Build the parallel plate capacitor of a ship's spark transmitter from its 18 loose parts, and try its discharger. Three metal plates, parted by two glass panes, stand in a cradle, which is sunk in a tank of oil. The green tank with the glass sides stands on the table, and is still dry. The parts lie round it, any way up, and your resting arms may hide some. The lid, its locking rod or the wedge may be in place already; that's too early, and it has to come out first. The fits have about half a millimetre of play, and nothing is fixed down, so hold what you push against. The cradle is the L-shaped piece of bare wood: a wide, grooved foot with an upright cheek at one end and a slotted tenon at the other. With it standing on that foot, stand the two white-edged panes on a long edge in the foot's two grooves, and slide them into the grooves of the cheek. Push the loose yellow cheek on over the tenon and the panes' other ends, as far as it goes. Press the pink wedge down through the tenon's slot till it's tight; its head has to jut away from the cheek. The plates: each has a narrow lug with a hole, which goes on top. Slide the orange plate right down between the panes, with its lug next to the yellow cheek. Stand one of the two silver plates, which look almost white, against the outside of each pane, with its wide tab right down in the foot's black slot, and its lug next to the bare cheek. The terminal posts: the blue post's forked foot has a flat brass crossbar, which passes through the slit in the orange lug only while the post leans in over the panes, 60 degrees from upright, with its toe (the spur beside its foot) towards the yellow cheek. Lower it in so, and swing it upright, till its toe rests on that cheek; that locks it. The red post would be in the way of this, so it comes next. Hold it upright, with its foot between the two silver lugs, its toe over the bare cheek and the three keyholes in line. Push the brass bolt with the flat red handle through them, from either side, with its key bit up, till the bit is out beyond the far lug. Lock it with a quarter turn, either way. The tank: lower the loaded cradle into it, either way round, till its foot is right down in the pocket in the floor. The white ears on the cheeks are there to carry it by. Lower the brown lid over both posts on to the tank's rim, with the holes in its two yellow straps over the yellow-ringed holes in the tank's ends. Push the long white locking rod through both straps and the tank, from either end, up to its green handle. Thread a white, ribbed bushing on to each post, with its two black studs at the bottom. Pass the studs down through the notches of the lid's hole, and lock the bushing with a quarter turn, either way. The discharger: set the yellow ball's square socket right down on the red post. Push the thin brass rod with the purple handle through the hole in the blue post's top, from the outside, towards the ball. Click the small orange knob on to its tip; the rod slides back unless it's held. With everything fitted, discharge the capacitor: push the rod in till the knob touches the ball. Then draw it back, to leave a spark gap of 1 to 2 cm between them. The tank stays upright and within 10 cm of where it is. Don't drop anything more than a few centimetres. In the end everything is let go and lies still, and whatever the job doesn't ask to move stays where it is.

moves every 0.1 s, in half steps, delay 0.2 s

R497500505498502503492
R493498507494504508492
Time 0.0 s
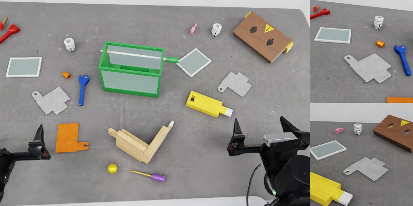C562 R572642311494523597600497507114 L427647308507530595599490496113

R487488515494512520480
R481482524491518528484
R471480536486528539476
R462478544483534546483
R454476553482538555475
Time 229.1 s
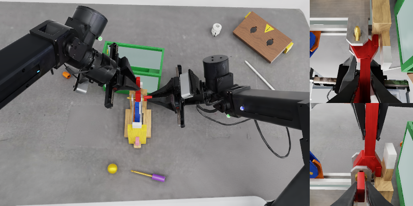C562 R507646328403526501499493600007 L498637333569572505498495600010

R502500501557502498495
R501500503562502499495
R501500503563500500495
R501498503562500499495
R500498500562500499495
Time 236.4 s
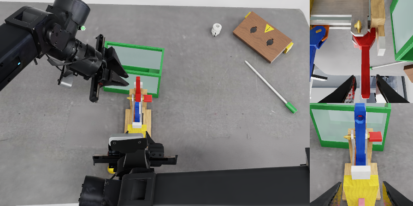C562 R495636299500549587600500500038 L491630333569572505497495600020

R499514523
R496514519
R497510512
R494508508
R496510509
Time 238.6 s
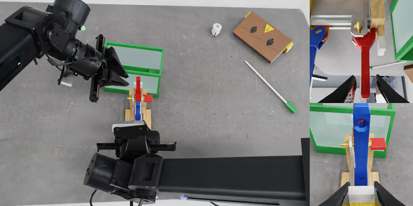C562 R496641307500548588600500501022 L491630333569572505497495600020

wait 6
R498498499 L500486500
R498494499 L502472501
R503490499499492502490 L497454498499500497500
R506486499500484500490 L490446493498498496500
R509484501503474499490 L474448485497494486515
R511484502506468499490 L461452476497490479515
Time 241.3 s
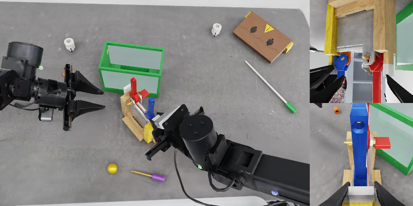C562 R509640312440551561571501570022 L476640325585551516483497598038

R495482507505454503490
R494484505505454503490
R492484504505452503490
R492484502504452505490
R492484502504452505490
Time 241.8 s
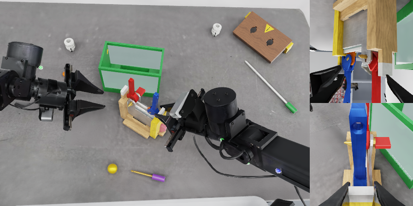C562 R512640317424552540547501588022 L476640325585550516483497598038

R490484500504452505490
R489484495504466505490
R490488490504472505490
R490490493501470506490
R491494496502476504490
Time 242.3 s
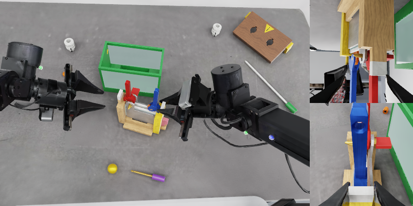C562 R513640320416551520523500597022 L476640325585550516483497598038

R492500494502482504490
R493500495501490503490
R493502495
R496502495
R496502495
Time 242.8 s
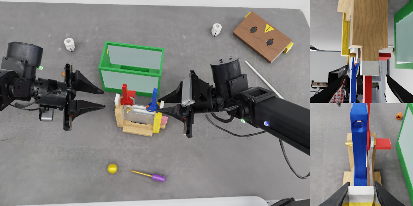C562 R512641320413549511513500599022 L476640325585550516483497598038

R496502495
R496502495
R496502495
R496502495
R496502495
R498502496
R499502497
hold
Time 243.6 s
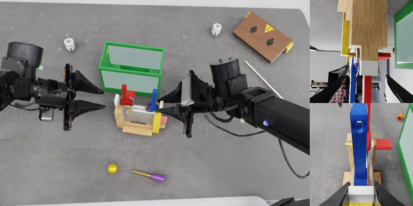C562 R512641320413548510512500599022 L476640325585550516483497598038

hold
L509504504
L520508506500502500500
L525514510
L525514510
L521512512
L510510510
L507512507
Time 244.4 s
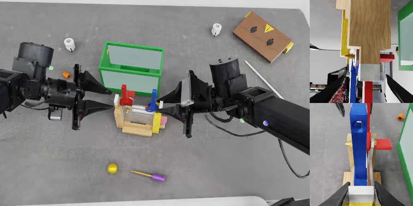C562 R512641320413549510512500599022 L482641326586549514485497599038

L510512507
L513512506
L507510507
L505512506
L508512506
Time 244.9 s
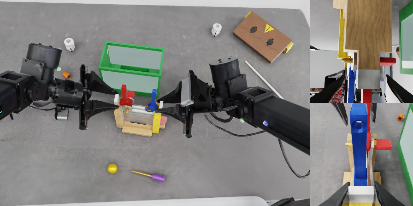C562 R512641320413549510512500599022 L485643327586549515485497599038

L505510506501500503462
L501506506501500503462
L499504502499500502477
L499504502499498502478
L499504502499498502478
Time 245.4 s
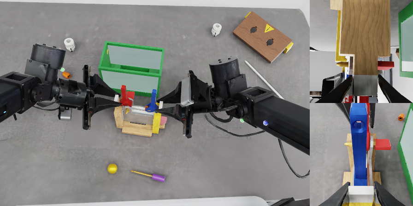C562 R512641320413549510511500599022 L486644327586549515485497599023

L499504502
L499504502
L499504502
L499504502
L499504502
L499504502
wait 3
R500496500 L499498502
R500492500 L499496502
R500482500 L499484502
R500470500 L499472502
R500448500 L498450503
R500430507508500503490 L497432508506500499490
R499412512512500503490 L497412512511500498490
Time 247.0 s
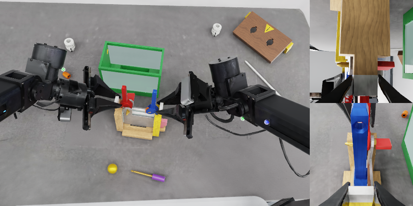C562 R512638318414551507511505599022 L486642326585551512485503599023

R500404510511500502490 L497406512511500498490
R500398510511500502490 L497400512511500498490
R500398507511500502490 L497400512508500498490
R499404516509500504490 L494406520508500498490
R496412524509500504490 L492412526508498498490
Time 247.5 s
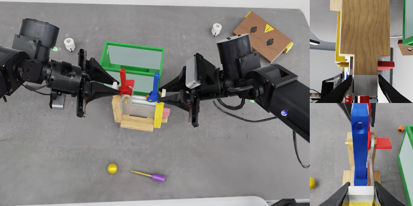C562 R512620319414550508512504599022 L486623327585551512485501599023

R494426540508500503490 L489430541508498498490
R493436549508498503490 L488440553508498498490
R493452563509498504490 L488454567509500497490
R492462572509498504490 L485464575509500497490
R493472549509498504490 L489474551509500497490
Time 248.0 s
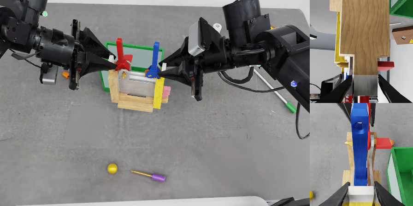C562 R511607329414551508512504599022 L485610336584552513484501599023

R493476549509498504490 L488476550509500497490
R491476562511498505490 L486476563509500497490
R493480553511498505490 L487480554512500496490
R496482545509498504490 L490482546511500495490
R494480547509498504490 L490480546508500496490
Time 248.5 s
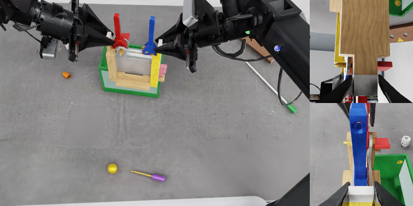C562 R509606342414551508512504599022 L483610350584553514483500599023

R494482547511498505490 L489480548511500495490
R497484537509498504490 L491484538509500494490
R497482529509498504490 L491482530509500494490
R498482528509498504490 L492480529511500495490
R497482525509498504490 L492480526511500495490
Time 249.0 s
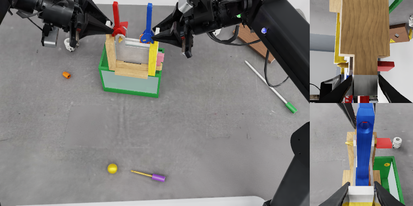C562 R508607351414551508511504599022 L482611358584553515483500598023

R498484521509498504490 L493482522509502494490
R498484521509498504490 L493484522509502494490
R498484521509498504490 L493484522509502494490
R500482514509498504490 L494480515511500495490
R500482510509498504490 L495480511511500495490
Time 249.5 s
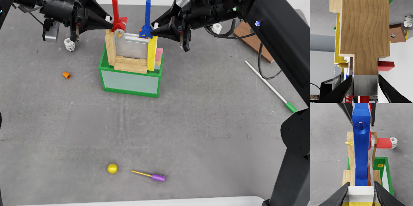C562 R507608355414551507511504599022 L481612362584553515483501598023

R499482512509498504490 L495480514511500495490
R499482512511498505490 L495480514511500495490
R500480510511498505490 L495480511511502495490
R500480507509498504490 L494478508511502495490
R501480506509498504490 L495478507509500494490
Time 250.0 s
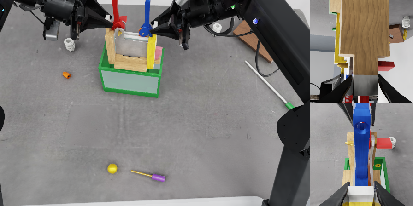C562 R507608356414551507511504599022 L481612363583553515482500598023

R501480506509498504490 L495478507509500494490
R501480506509498504490 L494478508511500495490
R499480504508498506490 L495480507508500496490
R499486502507498505490 L497484505507500497490
R500490500 L499488502
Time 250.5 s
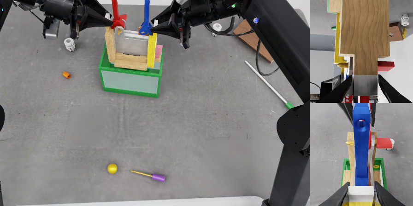C562 R507607357414550508510501599022 L481611364584552516482498598023

R499492497 L500490500
R499494497 L500492500
R499496497 L500494500
R498496496 L500494500
R499496497 L501496498
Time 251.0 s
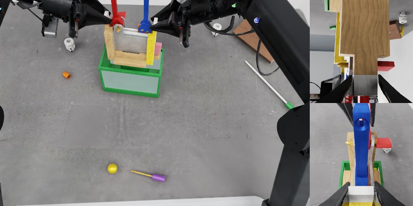C562 R507607357413549509510500599022 L480610364584552517482497598023

hold
hold
hold
hold
hold
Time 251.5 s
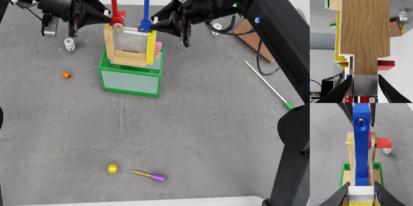C562 R507606357413548509510500600022 L481609364585550517483496598023

hold
R498502499 L497504501
R497504501 L497508501
R496510499 L494514501500500500490
R493516500499500497490 L494518501
R494522501 L494524501
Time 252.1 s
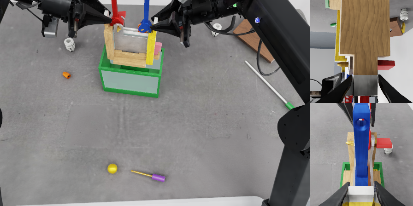C562 R507607356413548508509500600022 L480610364585550517483497598023

R494528501 L493530503503500499490
R498540503 L498542503
R499544504504502498490 L501546503
R502550504 L502550504
R504554505 L504554505
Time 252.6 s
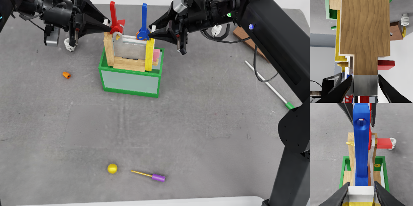C562 R506615356413549507509501600022 L480618363586549516483498598023

R503534507 L504534505
R503530507 L502530504
R501532506 L502532504
R502536504 L502538504
R501524506 L502524504
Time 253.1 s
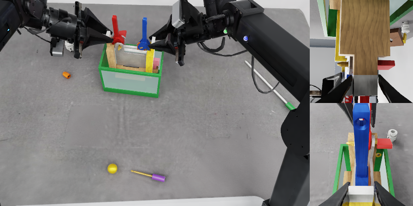C562 R506624356413549508509500600022 L480627363586548516483497599023

R501520506 L502520504
R499522504 L501522503
R499524504 L501524503
R499522504 L501522503
R499520504 L501520503
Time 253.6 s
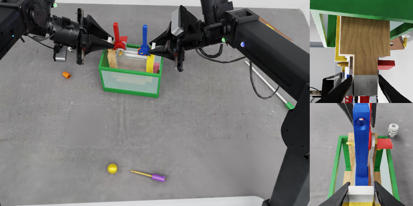C562 R507628356413549508509499600022 L480632363586548516483496599023

R499520504 L501522503
R499522504 L501522503
R499518504 L501518503
R499514504 L501514503
R499510504 L501512503
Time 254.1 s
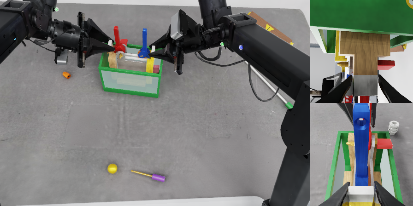C562 R507631356413549509509499600022 L480634363586547517483496599023

R499510504 L501510503
R501510503 L501510503
R501510503 L501510503
R501508503 L501510503
R501506503 L499506502
R501504503 L499504502
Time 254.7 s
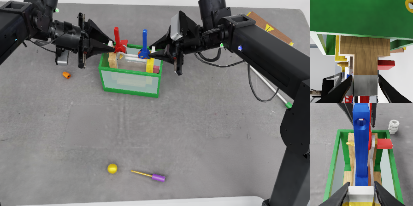C562 R507632356413549509509499600022 L480635363586548516483496599023

hold
L500504500
L500504500
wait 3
L500504500
R500502500 L499504497
R501506498 L499506497
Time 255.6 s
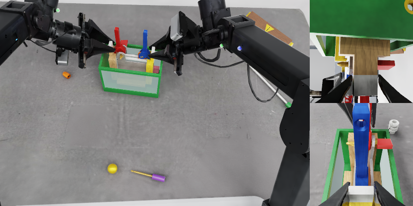C562 R507632356413549509509499600022 L480635363586548517483496598023

R501508498 L499510497
R502510501 L501510498
R502510501 L500512500
R501512503 L500514500
R501514503 L499514502
R501516503 L499516502
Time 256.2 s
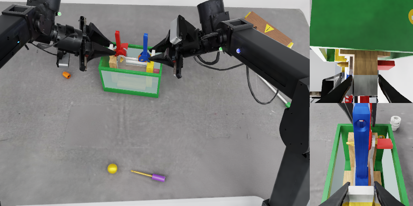C562 R507635356414550508510500600022 L481638363586549516483497599023

R501522503 L500522500
R501524503 L502522501
R501520503 L500518500
R500518500 L499518497
R500516500 L501516498
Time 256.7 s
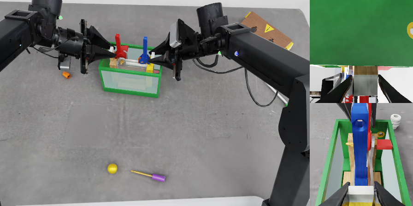C562 R507637356413549509509498600022 L480641363586549517483496598023

R500512500 L501512498
R502508501 L499508497
R502508501 L499508497
R501508498 L501508498
R500508500 L501508498
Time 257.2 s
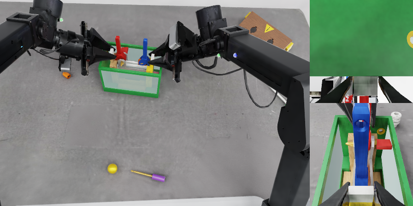C562 R507639356413549509509498600022 L480642363586549517483496598023

R500508500 L499508497
R501506498 L499506497
R501506498 L499506497
R500506500 L498506499
R500506500 L498506499
